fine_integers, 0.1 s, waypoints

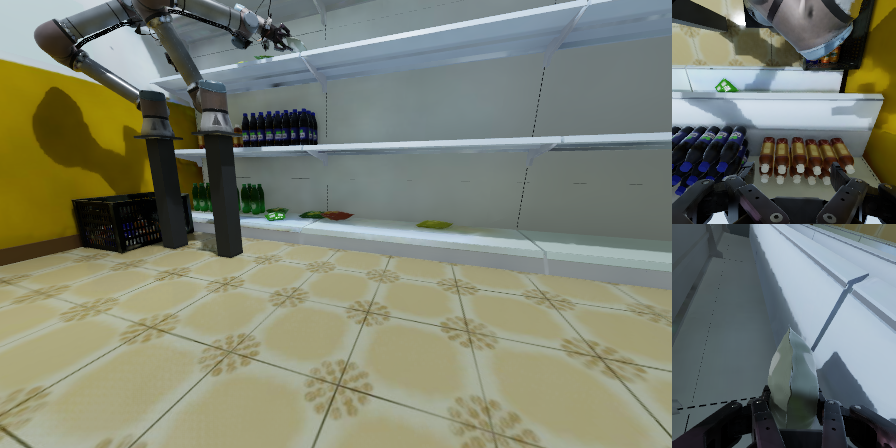R 444 -394 76, 67 -67 -33, -22 25 -94, 48. L 262 271 -36, 47 1 -88, 0 100 1, 87. Camera -991 -1208 -608, 91 35 -23, 36 -93 0
44359,-39402,7617,-8379,20854,-14704,4787,26163,27082,-3607,5,26562,192,8747

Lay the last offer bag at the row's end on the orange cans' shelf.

44503,-39073,7533,-7571,21697,-15202,4808,26164,27082,-3604,6,26562,192,8760
